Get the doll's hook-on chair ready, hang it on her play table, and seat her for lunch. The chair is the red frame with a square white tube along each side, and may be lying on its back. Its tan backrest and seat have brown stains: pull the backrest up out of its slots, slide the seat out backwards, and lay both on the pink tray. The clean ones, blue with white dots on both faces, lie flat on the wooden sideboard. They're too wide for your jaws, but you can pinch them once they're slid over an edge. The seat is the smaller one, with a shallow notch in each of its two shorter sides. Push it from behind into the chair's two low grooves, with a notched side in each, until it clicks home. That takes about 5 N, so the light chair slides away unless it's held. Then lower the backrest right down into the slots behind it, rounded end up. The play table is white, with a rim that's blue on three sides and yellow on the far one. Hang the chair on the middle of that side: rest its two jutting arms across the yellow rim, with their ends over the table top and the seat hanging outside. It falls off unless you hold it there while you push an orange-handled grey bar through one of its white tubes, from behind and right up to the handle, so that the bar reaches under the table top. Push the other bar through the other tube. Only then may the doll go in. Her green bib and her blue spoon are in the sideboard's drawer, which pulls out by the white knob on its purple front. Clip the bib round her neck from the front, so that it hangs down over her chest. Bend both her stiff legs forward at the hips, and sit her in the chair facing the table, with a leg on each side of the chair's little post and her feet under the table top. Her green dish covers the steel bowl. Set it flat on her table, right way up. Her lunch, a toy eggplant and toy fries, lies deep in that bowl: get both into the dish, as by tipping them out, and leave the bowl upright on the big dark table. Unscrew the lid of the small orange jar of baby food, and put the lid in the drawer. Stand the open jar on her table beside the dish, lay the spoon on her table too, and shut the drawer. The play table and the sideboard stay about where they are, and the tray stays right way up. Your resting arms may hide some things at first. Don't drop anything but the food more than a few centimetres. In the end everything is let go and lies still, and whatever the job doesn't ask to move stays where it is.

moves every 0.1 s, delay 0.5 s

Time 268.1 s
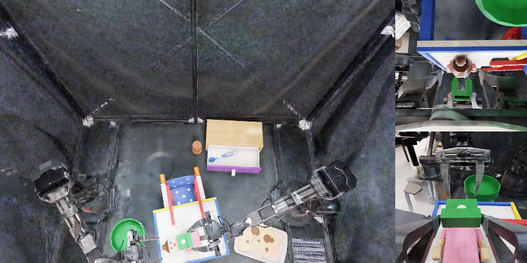C564 R489750258410538479523499403052 L462764253584551518480498598064

R501501498
R501501499
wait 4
R501503499
R501505500499499501490
R501506500
R500507501
R500508502
R499507502
R499507503
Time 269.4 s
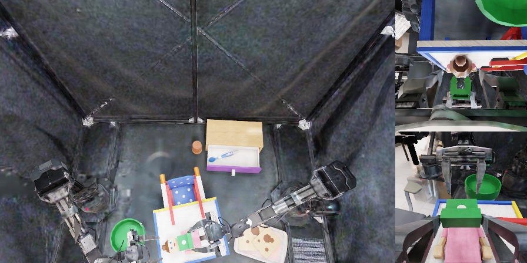C564 R490751258410538479523499403052 L462764253584551518480498598064

R499508504
R498506505
R498508505
R498507506
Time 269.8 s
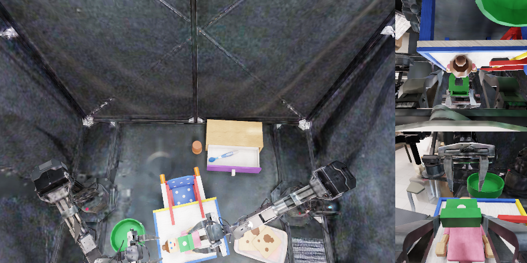C564 R490753257410537477524497403052 L462764253584551518480498598064

R498507506
R498506505
R498508504
R498508504
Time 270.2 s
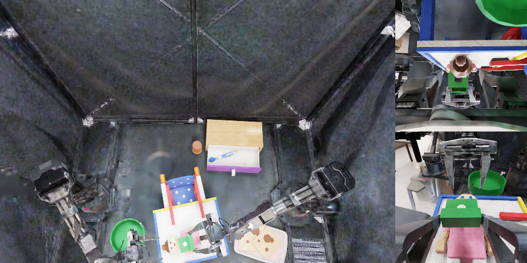C564 R491755257410537476525498403052 L462764253584551518480498598064

R498508505
R498507505
R498506505
R499507504
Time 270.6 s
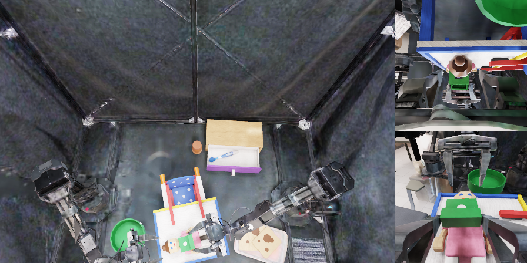C564 R491758257410537476525498403052 L462764253584551518480498598064

R499508504
R499510504
R499509503
R499506504
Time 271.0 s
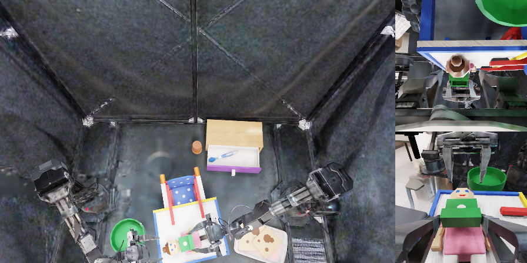C564 R491760257410537476525498403052 L462764253584551518480498598064

R499504504
R499502504
R499501504
R499501504
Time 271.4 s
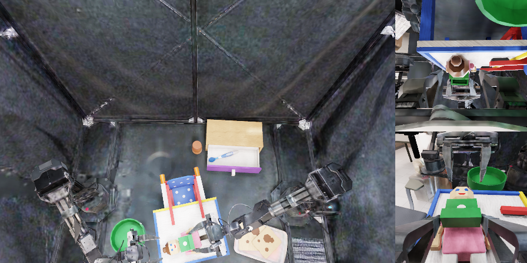C564 R490761257410536476525498403052 L462764253584551518480498598064

R499501504
R499501504
R499502504
R499501504
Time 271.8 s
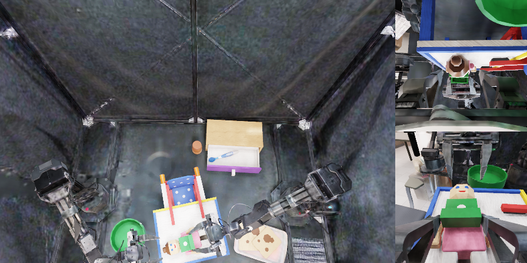C564 R491762257410537476525499403052 L462764253584551518480498598064

R499501504
R499501504
R498501503
R498501503
R499501504
R499501503
R498500503
R499501503
R499500504
R499501503
R499500504
R499500504
R498500503
R498501503
R499500504
R498503503
R498506503
R498507504
R499506503
R500506504
R500506503
R500506504
R500506503
R500506503
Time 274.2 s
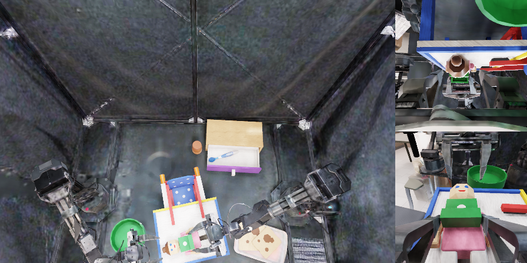C564 R490762257410536476525498403052 L462764253584551518480498598064

R500506503
R500506503
R500506503
R500506503
R500505503
R500505503501500499514 L506503499500499500500
R500505503500501499513 L511507500
R500506503500501499511 L516509501499497500500
R498498501 L519508500499497500500
R505490503 L519507498
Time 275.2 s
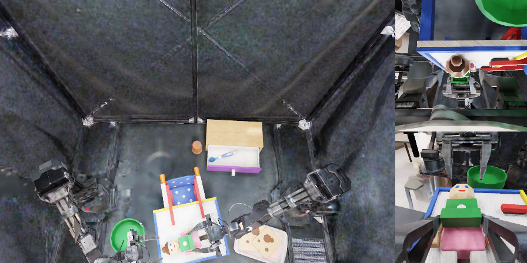C564 R490762257410536476525499403052 L462764253584551518480498598064

R512483505 L518507497499498499500
R516482505500500499500 L515505497
R516485504500500497500 L512504497
R513489502499500496500 L509500498
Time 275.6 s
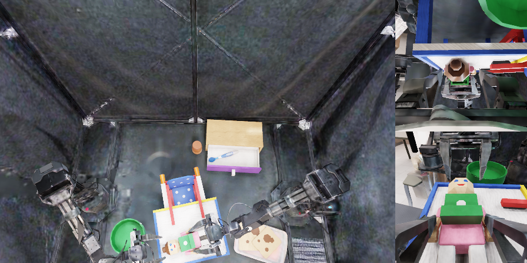C564 R491765258410538477525499403064 L466767254583552520478498598064

R512492501497501495500 L506499498
R510493500497501495500 L504498498
R510493499497501495500 L503497497
R510494500496502494500 L503498498
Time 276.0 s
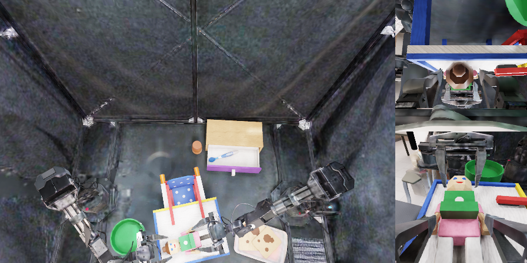C564 R494764260411540478525502403064 L470770254583552522476498597064

R510492499495502494500 L503498498
R511493498495502493500 L503497497
R511493498496502492500 L503497498
R513493499497502491500 L503498498
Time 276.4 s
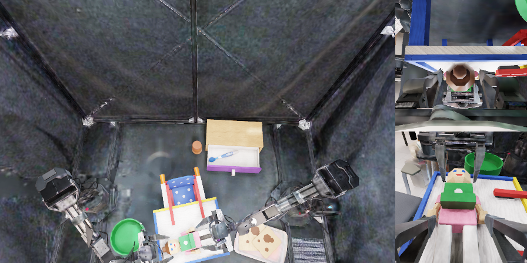C564 R498764262414547479525504403064 L472770254583551522476498597064

R515494499497502490500 L503498498
R510495497497501492500 L503498498
R504494495497501496500 L502498498
R496495494 L502497498
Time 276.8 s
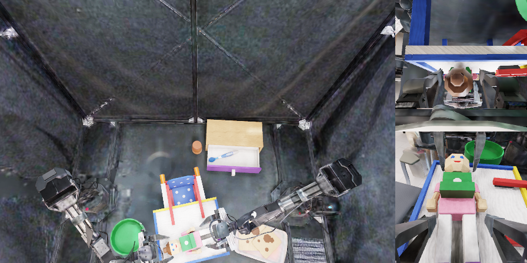C564 R502765263418554481525504403064 L472770254583551522476498597064

R492498493
R490500492498499502500
R489501493498499502500
R488499493498499503500
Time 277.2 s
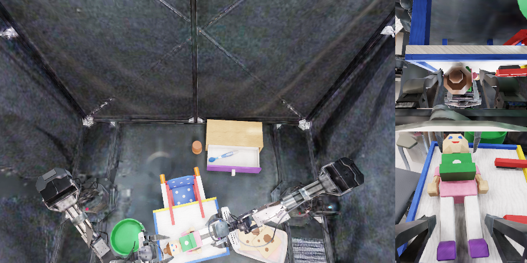C564 R508768264427566483524500403064 L472770254583551522476498597064

R488498495499499503500
R490495496499500503500
R493492497498500503500
R494492497498500503500
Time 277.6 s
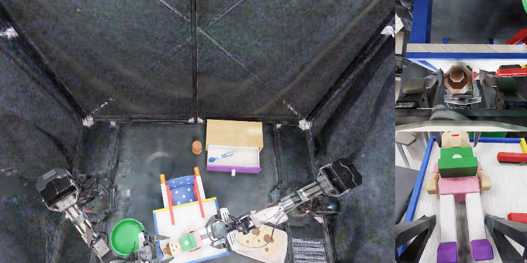C564 R507771263429568482523499403064 L472770253583551521476499597064

R495492497
R495492498
R496493498
R496493498
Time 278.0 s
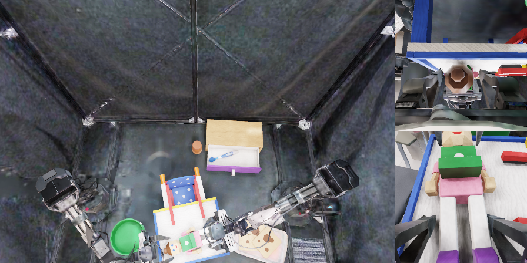C564 R505773262428567482524499403064 L472770253583551521476499597064

R496493498
R496493498
R496493498
R496493498
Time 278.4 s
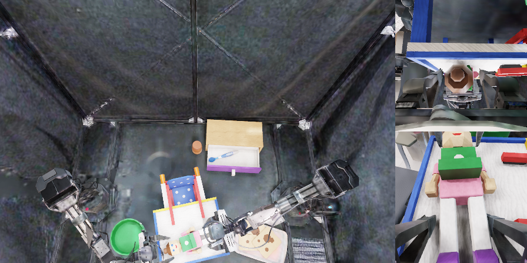C564 R505773262428567482524499403064 L472770253583551521476499597064

R496493498
R496493498
R496493498
R497495498
R497495499
R497494499
R497494499
R497495498
R497494498
R497494499
R497494498
R497495498
R497494499
R497494499
R495491498
R494488497
R495491498
R496493498
R497495499500500501460
R497496499500500501460
R497496499500499501460
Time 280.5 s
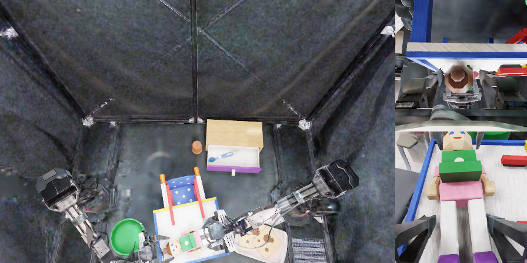C564 R505772262427566481524498403064 L472770253583551521476499597064

R497495498500499501460
R498495498500500501460
R498496498
R498495498
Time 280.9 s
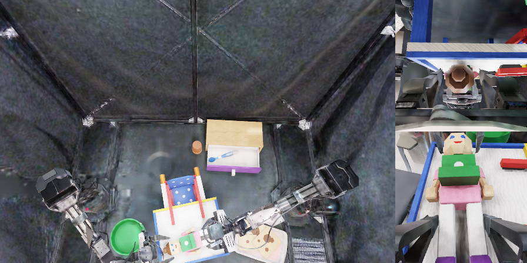C564 R504771262427566481523498403057 L472770253583551521476499597064

R499496498
R498496498
R498496497
R499496497
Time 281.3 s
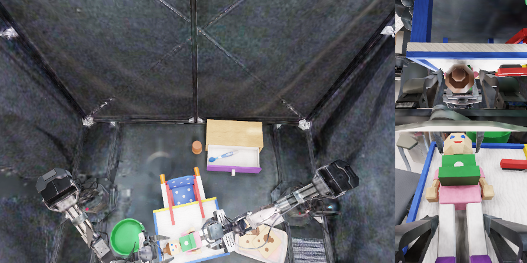C564 R504771262427566482524499403057 L472770253583551521476499597064

R499496497
R498495497
R498495498
R498496498
R499496497
R499496497
R498495497
R498495498
R499496497
R499495497
R498496497
R498495498
R499495497
R498495497
R498496497
R498496497
R498495497
R498495497
R498495497
R499496497
R499496498
R499497498
R500498498
R500498499 L501501500
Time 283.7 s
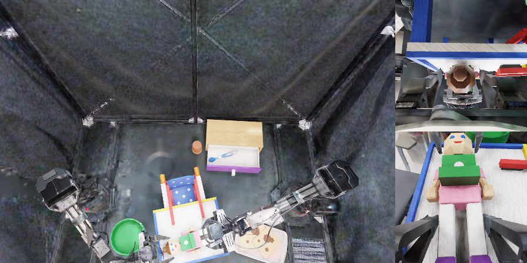C564 R503771262427566482523499403057 L472770253583551521476499597064

R500497498 L502501500
R500498498 L502501499500499500495
R499497499 L502501500500499500495
R500498498 L501500500500500500494
R500498499 L501499500500500500494
R500498499 L501499500500500500494
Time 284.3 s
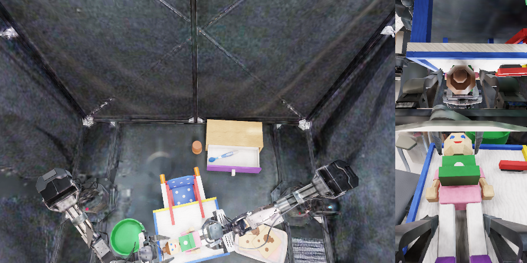C564 R503770262427566482523499403057 L472770253583551521476499597064

R500498499 L500499499500500500494
R499497498 L501499499500500500494
R499497498 L501499499500500500494
R500498498 L500500499500500500494
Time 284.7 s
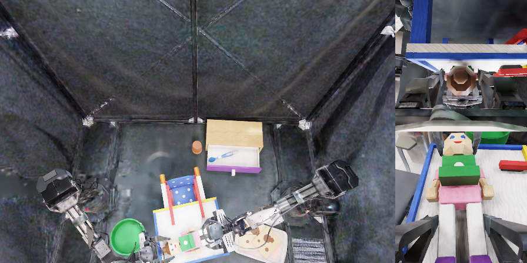C564 R503770262427566482523499403057 L473770253583551522475499597058

R500498499 L500500499500500500495
R500498499 L500500499500500500495
R499497499 L500500499500500500507
R500498499
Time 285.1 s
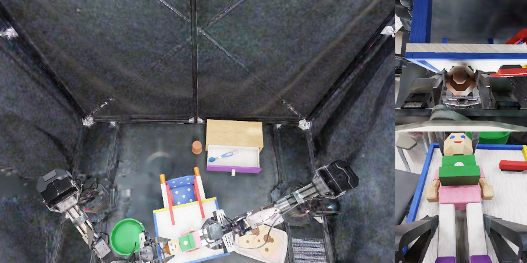C564 R503770262427566482523499403057 L473770253583551522475499597050

R500498499
R499497499
R499497499
R500498499
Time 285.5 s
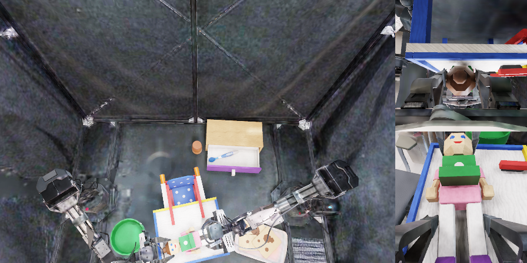C564 R503770262427566482523499403057 L473770253583551522475499597049

R500498499
R500497498
R499497499
R499497499
R500498499
R500498499
R500498499
R500498499
R500498499
R500498499
R500498499
R499497499
R500498499
R500498499
R500498499
R500498499
R499498499
R500498499
R500498499
R500498499
R500498499
L501492500499499503500
R500498499 L502484500498498505500
L504478502497498507500
L505473503497498507500
L508470505497498506500
L511469507496498506500
R500501502 L513469509496498506500
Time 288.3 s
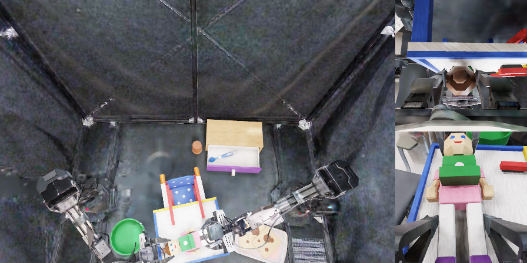C564 R503770262427566482524499403057 L473770253582553523474498597050

R499500502 L516471510496498506500
R499499502 L518472511496498506500
R499500502 L519474511495498506500
R499500502 L520477511496498506500
